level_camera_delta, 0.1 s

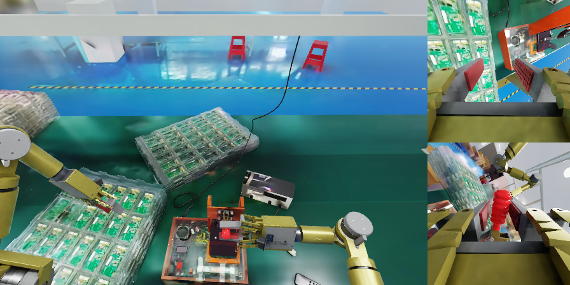R 34 601 266, -100 0 5, 2 -93 37, 33. L -333 628 348, 41 91 0, 87 -39 -30, 53. Base. Camera 941, 0 68 74, 100 0 0

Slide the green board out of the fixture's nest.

R501484505465499501498 L539519498503513481502 B500500500
